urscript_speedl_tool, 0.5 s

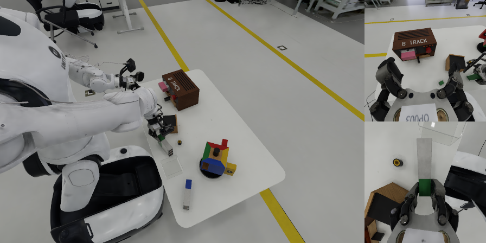R -116 809 520, 27 90 -35, -79 0 -61, 28. L -200 645 782, 91 29 28, 29 0 -96, 120. Camera 865, 0 78 62, 100 0 0

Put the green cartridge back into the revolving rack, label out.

speedl(in_tool([0.031, -0.027, -0.028, 0.04, 0.00, -0.07]), a=5) # right
rq_move(230) # right
speedl(in_tool([0.000, 0.000, 0.000, 0.00, 0.00, 0.00]), a=5) # left
rq_move(0) # left
